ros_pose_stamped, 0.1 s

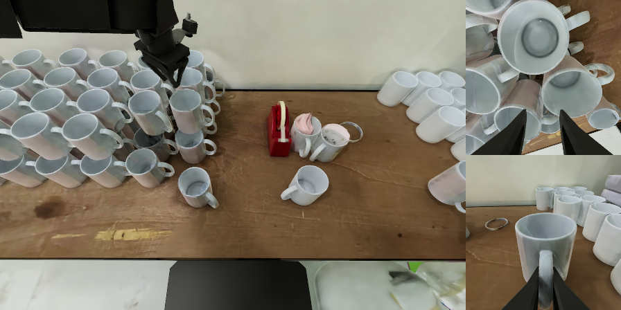R 364 -570 104, 98 -5 -21, -6 -100 -2, 13. L 636 179 242, 4 5 -100, -57 -82 -6, 36. Base. Camera 217 26 593, 50 0 -87, 0 -100 0
right_pose: {position: {x: 0.3636, y: -0.5697, z: 0.1043}, orientation: {x: 0.778, y: -0.028, z: 0.628, w: 0.012}}
right_gripper: {position: 0.0128}
left_pose: {position: {x: 0.6360, y: 0.1791, z: 0.2417}, orientation: {x: -0.953, y: 0.300, z: -0.014, w: 0.029}}
left_gripper: {position: 0.0358}
base: {forward: 0.0000, left: 0.0000, turn_left: 0.000}

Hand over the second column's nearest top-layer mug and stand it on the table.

right_pose: {position: {x: 0.3633, y: -0.5718, z: 0.1039}, orientation: {x: 0.778, y: -0.027, z: 0.627, w: 0.015}}
right_gripper: {position: 0.0000}
left_pose: {position: {x: 0.6361, y: 0.1791, z: 0.2419}, orientation: {x: -0.953, y: 0.301, z: -0.014, w: 0.030}}
left_gripper: {position: 0.0362}
